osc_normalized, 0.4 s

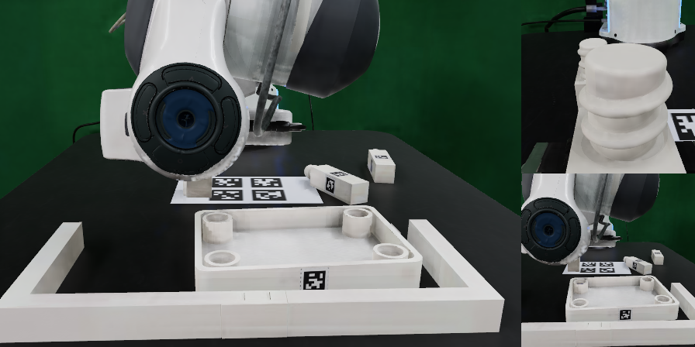R 418 -85 118, -98 4 -21, 5 100 -2, 30. Camera 1004 -89 232, -95 13 -28, 13 99 1

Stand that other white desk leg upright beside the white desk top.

[-0.002, 0.008, 0.000, 0.003, -0.002, -0.009, 0.55]
